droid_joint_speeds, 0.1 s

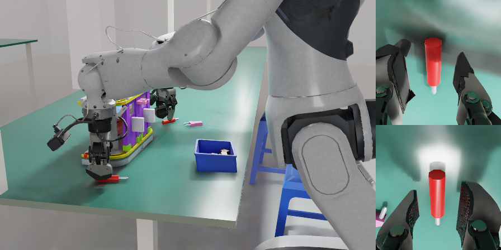R joints -36 -52 27 -67 -43 -32 71, 446 -287 25, 0 0 -100, 87 -49 0, 36. L joints 47 -64 -45 -66 37 39 -75, 442 250 26, 1 0 -100, 28 -96 0, 37. Camera -28 1159 452, 25 -92 -29, -97 -26 0

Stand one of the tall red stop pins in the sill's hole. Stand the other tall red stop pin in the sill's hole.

[-0.02, -0.03, 0.00, 0.07, -0.04, 0.05, -0.07, 0.68, 0.00, -0.02, 0.00, 0.06, 0.01, -0.03, 0.05, 0.69]
